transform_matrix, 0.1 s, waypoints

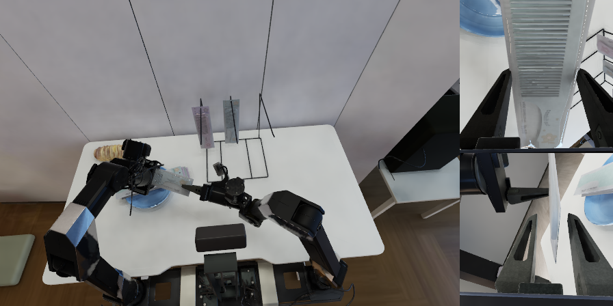R 278 111 172, 35 94 0, 44 -16 -88, 29. L 320 223 180, 46 -13 -88, 81 -34 47, 60. Camera -91 -18 903, 56 -3 -83, -7 -100 -2
right matrix: 0.825 0.442 0.354 0.278 -0.314 -0.163 0.935 0.111 0.471 -0.882 0.004 0.172; gripper: 0.029
left matrix: 0.365 0.811 0.456 0.320 0.930 -0.343 -0.133 0.223 0.049 0.473 -0.880 0.180; gripper: 0.060

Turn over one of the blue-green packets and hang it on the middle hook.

right matrix: 0.817 0.446 0.365 0.269 -0.321 -0.173 0.931 0.080 0.479 -0.878 0.001 0.174
left matrix: 0.386 0.791 0.474 0.320 0.920 -0.366 -0.138 0.222 0.065 0.490 -0.870 0.181; gripper: 0.019
